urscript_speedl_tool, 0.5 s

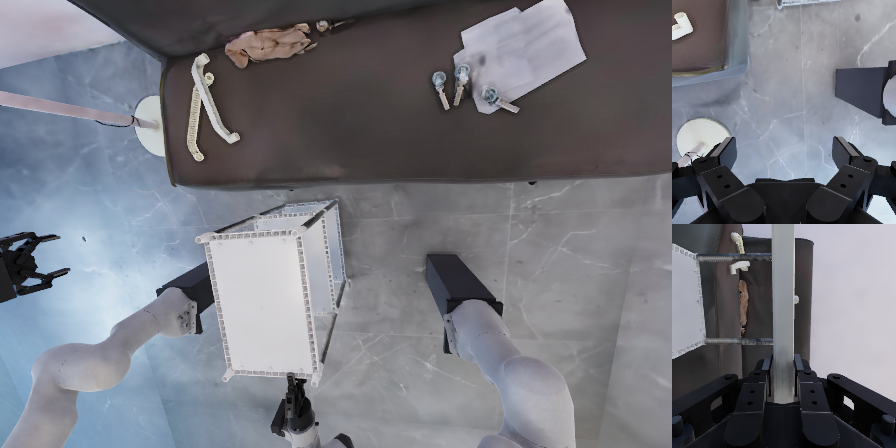R -225 555 -607, -15 5 99, -1 -100 5, 17. L -823 466 -225, 0 100 1, 2 1 -100, 85. Camera 882, -16 96 -23, 99 17 0

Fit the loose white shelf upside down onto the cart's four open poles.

speedl(in_tool([-0.001, -0.022, -0.001, -0.05, 0.01, -0.01]), a=5) # right
rq_move(254) # right
speedl(in_tool([0.000, 0.000, 0.000, 0.00, 0.00, 0.00]), a=5) # left
rq_move(0) # left
